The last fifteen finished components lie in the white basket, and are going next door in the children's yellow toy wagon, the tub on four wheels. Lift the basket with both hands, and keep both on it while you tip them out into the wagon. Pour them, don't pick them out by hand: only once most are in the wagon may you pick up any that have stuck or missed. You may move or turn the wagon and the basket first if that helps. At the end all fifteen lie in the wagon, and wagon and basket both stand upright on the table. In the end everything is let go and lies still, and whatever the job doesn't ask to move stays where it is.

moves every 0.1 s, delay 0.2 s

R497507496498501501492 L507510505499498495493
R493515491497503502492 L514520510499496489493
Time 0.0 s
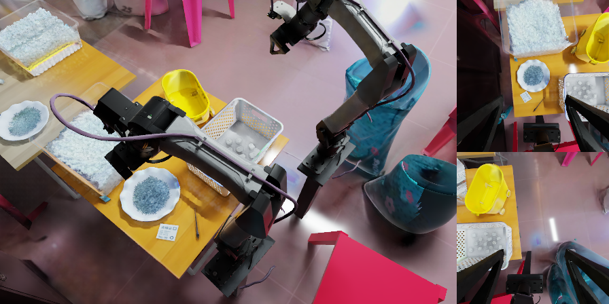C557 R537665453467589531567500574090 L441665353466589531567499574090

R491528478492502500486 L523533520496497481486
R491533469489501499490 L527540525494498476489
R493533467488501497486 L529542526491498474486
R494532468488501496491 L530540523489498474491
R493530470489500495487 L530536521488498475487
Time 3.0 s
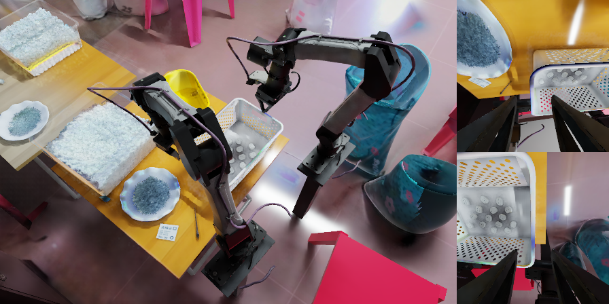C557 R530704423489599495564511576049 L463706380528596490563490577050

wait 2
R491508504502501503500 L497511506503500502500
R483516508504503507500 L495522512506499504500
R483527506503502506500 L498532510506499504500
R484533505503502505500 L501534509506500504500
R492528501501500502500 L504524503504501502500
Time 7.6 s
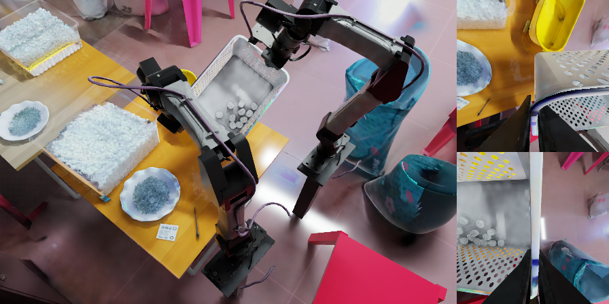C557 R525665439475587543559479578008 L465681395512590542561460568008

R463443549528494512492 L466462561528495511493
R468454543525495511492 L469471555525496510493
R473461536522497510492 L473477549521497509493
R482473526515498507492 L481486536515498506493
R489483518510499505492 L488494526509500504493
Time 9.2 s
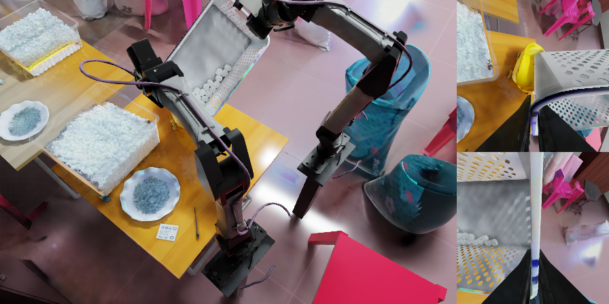C557 R512648458461565565557461572008 L453671416498573569563447557008

R498496499
R498497498
R498497498
R498497499
R498497499
R499498498 L501500498
R499498498 L501501498
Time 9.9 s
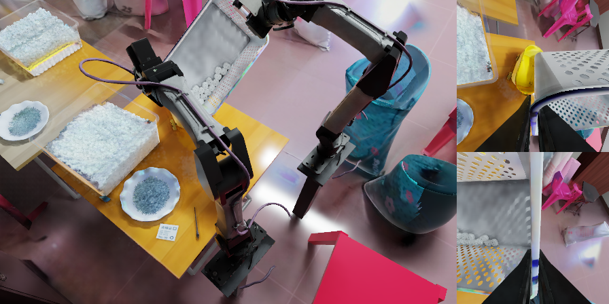C557 R512648459461564566557461572008 L453670416498572569563447557008

R499499498 L501502498
R499499498 L501502498
L501501498
L501501498
R487485509507496506492 L491490514509498504493
R475470519516493511492 L480479529518495509493
R466462531524491516492 L471475544526493513493
R462462538528490518492 L466476551530492514493
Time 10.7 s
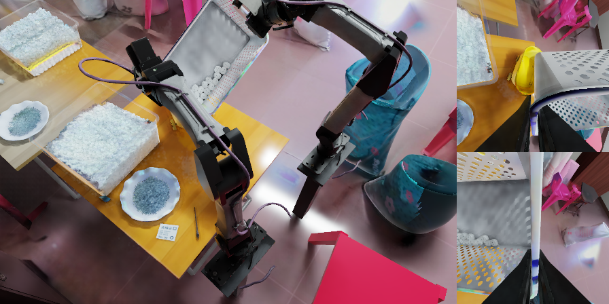C557 R510645460459560569558459571008 L451668418495569573564446555008

R464471538528491518492 L467485552530493514493
R468473537528491518492 L470489552530494514493
R472477535528492518492 L473492549528494514493
R474478533527491518492 L474492546527494514493
R475480531526491518492 L474492542526493514493
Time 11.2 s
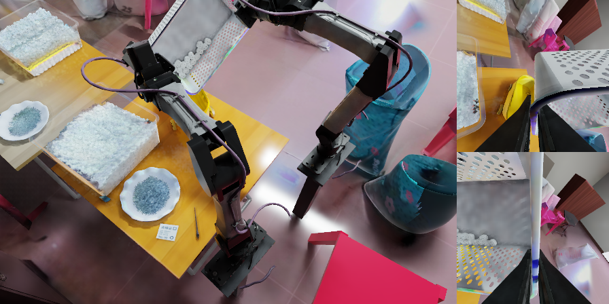C557 R500640474447531579559447561008 L440667435481543588568441543008

R476483529525492517492 L476494538525493514493
R486485519524494516492 L483493527524495514493
R495486511523496516492 L490491518524496515493
R509485495522499517492 L501487504524498515493
R519484485522501517492 L508484495524499516493
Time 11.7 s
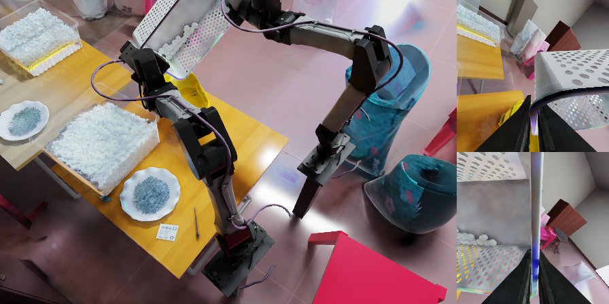C557 R493643484440506580563441551008 L432671448472519594573440533008

R526485476522502517492 L514484487524500516493
R531481471523502518492 L517480484524501517493
R532478468523502518492 L518478483525501517493
R533479467523502518492 L519479481524501517493
R531484468521502517492 L518485481522501515493
